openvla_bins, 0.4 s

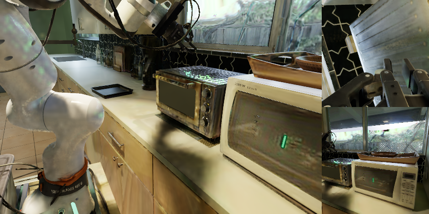R 129 -238 855, 76 56 32, -64 74 21, 20. Camera 685, 0 -94 -34

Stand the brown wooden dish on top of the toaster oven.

153 127 101 127 142 139 80
